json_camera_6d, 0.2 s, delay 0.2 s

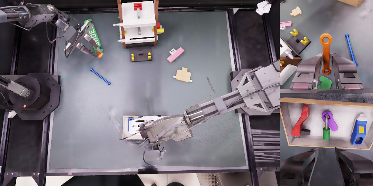R 35 110 721, -1 4 100, -100 6 -1, 29. L -176 -169 763, 67 54 51, -66 74 9, 13. Camera 802, 0 -21 -98
{"right": {"position": [0.035, 0.110, 0.721], "rotation": [0.059, 0.997, -0.044, -0.998, 0.059, -0.009], "gripper": 0.029}, "left": {"position": [-0.176, -0.169, 0.763], "rotation": [0.329, 0.398, -0.856, -0.661, 0.745, 0.092], "gripper": 0.013}}

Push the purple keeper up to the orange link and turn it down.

{"right": {"position": [0.035, 0.110, 0.721], "rotation": [0.059, 0.997, -0.044, -0.998, 0.059, -0.009], "gripper": 0.029}, "left": {"position": [-0.166, -0.201, 0.756], "rotation": [0.276, -0.171, -0.946, -0.257, 0.935, -0.244], "gripper": 0.000}}
